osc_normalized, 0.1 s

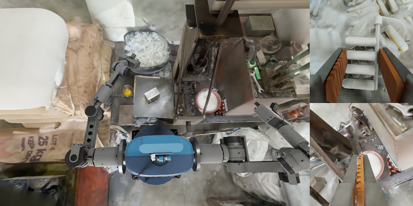R 219 -482 506, 78 3 -62, -31 -84 -44, 0. L 699 142 164, 61 -35 -71, -50 -87 0, 27. Camera 17 27 1223, 30 -2 -96, -3 -100 1

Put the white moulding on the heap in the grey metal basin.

[0.000, 0.000, 0.000, 0.000, 0.000, 0.000, 1.00, -0.001, -0.002, -0.010, 0.000, 0.000, 0.000, 1.00]
